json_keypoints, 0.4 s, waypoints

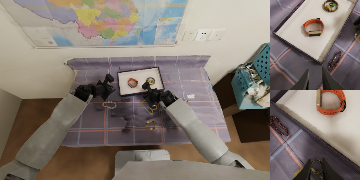R 498 -8 48, 42 50 -76, 71 -70 -7, 17. L 515 190 135, 44 -55 -71, -78 -63 0, 19. Base. Head 0 65. Camera 161 63 859, 43 -1 -90, -3 -100 0
{"right": {"points": [448.6, -68.3, 139.5, 485.4, 4.5, 49.6, 511.4, -21.3, 46.9]}, "left": {"points": [461.9, 255.4, 220.3, 499.3, 177.3, 134.9, 529.9, 202.0, 134.8]}, "base": [0.0, 0.0, 0.000], "head": [0.000, 1.127]}

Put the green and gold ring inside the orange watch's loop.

{"right": {"points": [526.3, -34.7, 155.5, 561.7, 39.3, 66.5, 585.6, 18.2, 64.2]}, "left": {"points": [462.0, 255.4, 220.3, 499.2, 177.3, 134.8, 530.2, 202.3, 134.7]}, "base": [0.0, 0.0, -0.001]}
